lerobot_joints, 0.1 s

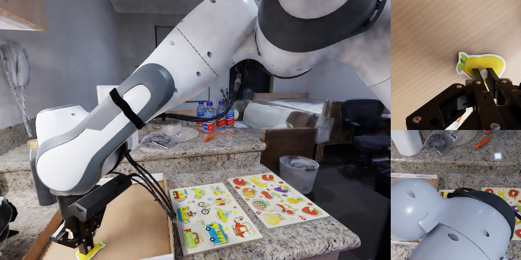R joints 30 40 20 -94 -18 131 14, 476 493 19, 0 0 -100, -69 72 0, 12. Camera 10 421 413, 87 -43 -25, -44 -90 0
{"j1.pos": 29.6, "j2.pos": 39.8, "j3.pos": 19.5, "j4.pos": -93.9, "j5.pos": -18.0, "j6.pos": 131.1, "j7.pos": 14.2, "grip.pos": 13}

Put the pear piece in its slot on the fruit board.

{"j1.pos": 29.0, "j2.pos": 36.3, "j3.pos": 20.7, "j4.pos": -93.3, "j5.pos": -16.2, "j6.pos": 126.7, "j7.pos": 13.1, "grip.pos": 0}
